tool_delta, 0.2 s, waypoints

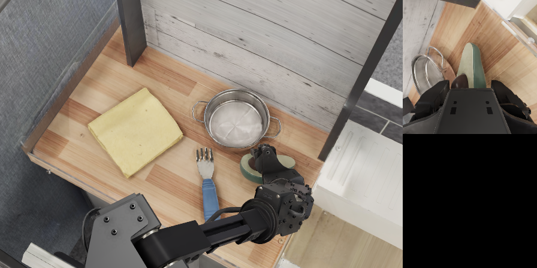R 88 808 286, -12 81 57, 15 59 -80, 51. Camera 843, 0 92 39, 100 0 0

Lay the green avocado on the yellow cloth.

R500498508500500497500
